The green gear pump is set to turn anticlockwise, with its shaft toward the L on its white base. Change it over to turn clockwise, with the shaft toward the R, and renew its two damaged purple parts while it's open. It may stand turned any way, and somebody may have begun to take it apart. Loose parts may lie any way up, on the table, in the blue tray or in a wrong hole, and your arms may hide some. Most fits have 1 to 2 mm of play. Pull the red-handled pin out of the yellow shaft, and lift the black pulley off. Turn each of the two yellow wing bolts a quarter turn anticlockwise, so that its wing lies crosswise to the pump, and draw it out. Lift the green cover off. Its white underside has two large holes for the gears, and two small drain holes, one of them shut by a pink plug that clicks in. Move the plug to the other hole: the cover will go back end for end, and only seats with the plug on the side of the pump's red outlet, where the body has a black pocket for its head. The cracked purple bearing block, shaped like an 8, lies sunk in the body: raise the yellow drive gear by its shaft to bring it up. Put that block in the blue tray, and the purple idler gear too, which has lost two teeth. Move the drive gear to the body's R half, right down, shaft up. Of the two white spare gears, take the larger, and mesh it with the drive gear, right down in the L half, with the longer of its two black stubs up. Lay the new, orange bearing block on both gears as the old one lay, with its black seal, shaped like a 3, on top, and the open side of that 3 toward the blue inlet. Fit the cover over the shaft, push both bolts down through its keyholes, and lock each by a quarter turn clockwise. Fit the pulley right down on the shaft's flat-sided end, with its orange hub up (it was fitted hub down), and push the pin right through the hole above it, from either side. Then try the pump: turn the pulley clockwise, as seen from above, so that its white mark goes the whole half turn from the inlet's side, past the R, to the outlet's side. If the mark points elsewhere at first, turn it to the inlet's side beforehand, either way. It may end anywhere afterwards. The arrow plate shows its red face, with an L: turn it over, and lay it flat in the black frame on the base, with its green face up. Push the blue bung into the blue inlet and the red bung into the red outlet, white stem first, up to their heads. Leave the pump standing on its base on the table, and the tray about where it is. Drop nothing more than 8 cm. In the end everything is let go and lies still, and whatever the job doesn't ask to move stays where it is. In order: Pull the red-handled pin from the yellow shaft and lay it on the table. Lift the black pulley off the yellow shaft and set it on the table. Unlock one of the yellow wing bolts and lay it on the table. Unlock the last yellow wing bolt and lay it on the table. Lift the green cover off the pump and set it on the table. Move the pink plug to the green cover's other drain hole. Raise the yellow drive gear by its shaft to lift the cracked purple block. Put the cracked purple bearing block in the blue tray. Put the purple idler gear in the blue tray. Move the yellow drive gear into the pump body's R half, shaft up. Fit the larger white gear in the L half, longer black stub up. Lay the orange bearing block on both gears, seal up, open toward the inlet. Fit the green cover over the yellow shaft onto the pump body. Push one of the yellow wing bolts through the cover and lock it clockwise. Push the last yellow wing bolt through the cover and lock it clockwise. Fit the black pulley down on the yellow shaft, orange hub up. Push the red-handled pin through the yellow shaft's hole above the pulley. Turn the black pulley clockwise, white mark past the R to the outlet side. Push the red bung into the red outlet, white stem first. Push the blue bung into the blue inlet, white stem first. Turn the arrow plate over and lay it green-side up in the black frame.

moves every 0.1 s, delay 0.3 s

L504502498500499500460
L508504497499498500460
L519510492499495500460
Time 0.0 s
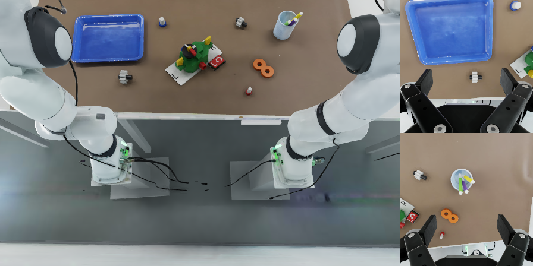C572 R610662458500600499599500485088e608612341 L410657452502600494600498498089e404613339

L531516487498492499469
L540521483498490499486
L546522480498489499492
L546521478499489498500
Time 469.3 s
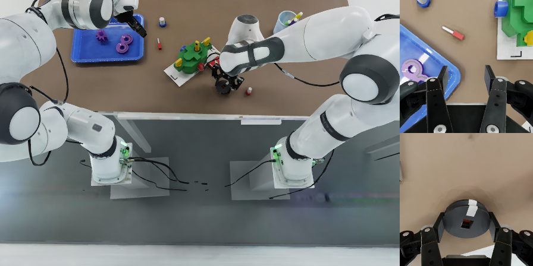C572 R530747384483596479583502444065e602610328 L446704423527595518566495425056e393614301

R486463511501502526490 L522499491497499475500
R487466510501502526490 L523499491497499475500
R486468509502502526490 L523498491497499474500
R486468508502502526490 L523497491497499474500
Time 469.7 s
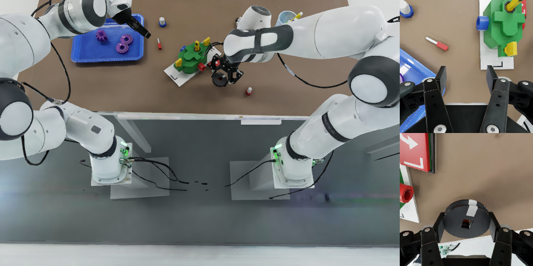C572 R524737389461590479579521442065e606610326 L452704421548587513563476426056e388615303

R486468508502502526490 L522497491497499475500
R485467507501502526490 L522497491497499475500
R484465506501501527490 L523496491497499475500
R483463507500501528490 L523496491497499474500
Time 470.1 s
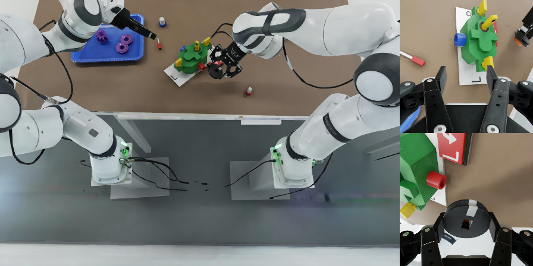C572 R518730395438576483568542440065e609609326 L459703419570571509554457428056e382615306

R482461509500501528490 L523496491496499474500
R481461511500501528490 L522496491496499475500
R480463513501500528490 L521497492496500475500
R479466515501500528490 L521499494496500476500
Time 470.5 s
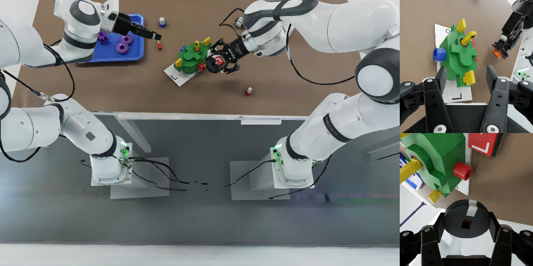C572 R514724398421560486555557439065e610610328 L465702417584553509543443430056e377616309

R478469516501501527490 L521501496495500476500
R478472518501501527490 L521505499495500477500
R478472518501501526490 L522508500495500478500
R479473518501500526490 L521510502495500480500
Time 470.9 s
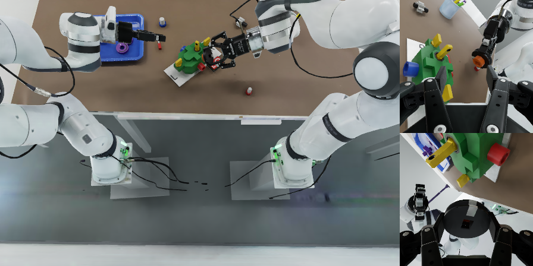C572 R508712402406532489531572438065e609610331 L472699412597523507522429433056e373617316

R481475517501500524490 L520512503496500482500
R485480513501500518490 L516514505497500488500
R489484510501500514490 L516514506498500493500
R492485507501499512490 L516513507499501496500
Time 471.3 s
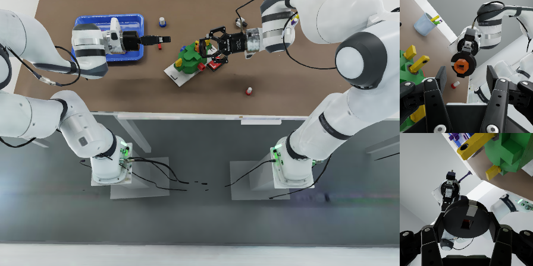C572 R503705406401509492512578438065e602611337 L477696409600499507503423437056e376616325

R494483505501499511490 L515509507499501497500
R495485505501499510490 L514508508500501498500
R497486504501499508490 L512508508500501499500
R498488504500499507490 L512508507
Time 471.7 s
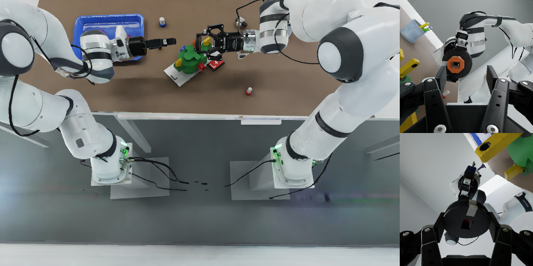C572 R499702410400495493500579439065e595614342 L482697409599485508493421439056e387614334

R499488503500499507490 L512508507
R499488503500499507490 L513508507
R499490502500499506490 L511507507501501503500
R500491501500498504490 L509508506501501503500
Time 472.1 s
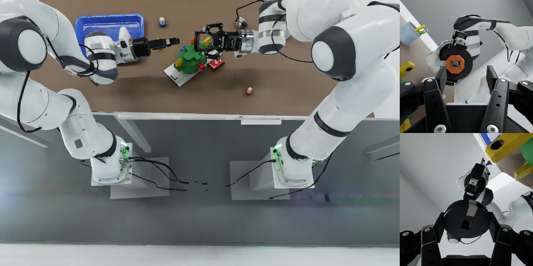C572 R498701411401490494495579439065e593614344 L485697409598482508491421440056e391613337

R500492501500498503490 L507509506501501503500
R501491500501498503490 L506510506501501503500
R501491500500498503490 L506510505501502503500
R501492499500498503490 L506510505500502503500
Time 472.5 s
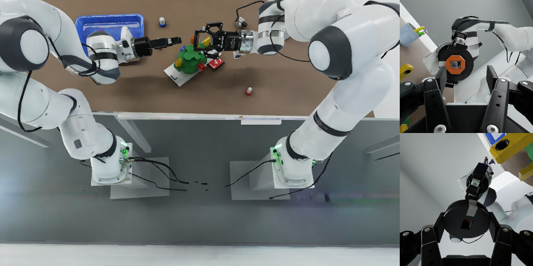C572 R497700411401487494494579439065e592615344 L486697409598481509490421440056e392613337

R501492499500498503490 L506510505500502504500
R501492499500498503490 L506509505500502504500
R501492499500498503490 L506509505500502503500
R501492499500498503490 L506509505500502504500
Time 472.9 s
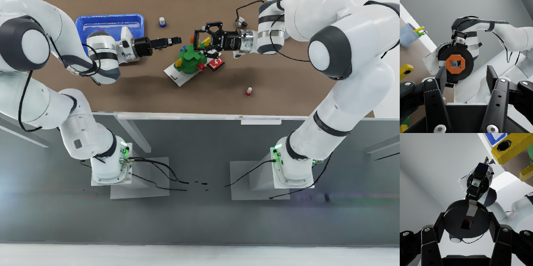C572 R497700411401487494494579440065e592615344 L486697409598481508490421440056e393613338

R501494499500498503490 L506509505500502504500
R500496499 L506509505500502504500
R499499498 L506509505500502504500
R499500498 L506509505500502504500
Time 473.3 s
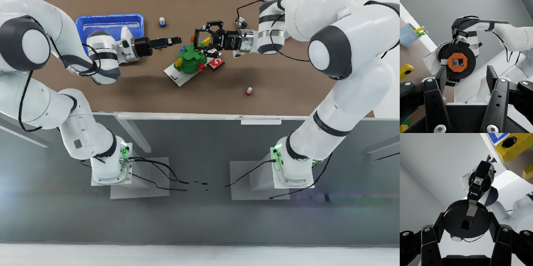C572 R498698412401485494492579440065e592615345 L486697409598481508490421439056e393613338

R499500497 L506510504500501503500
R499500497 L504509503500501503500
R499500497 L502506502
R499500497 L500503502
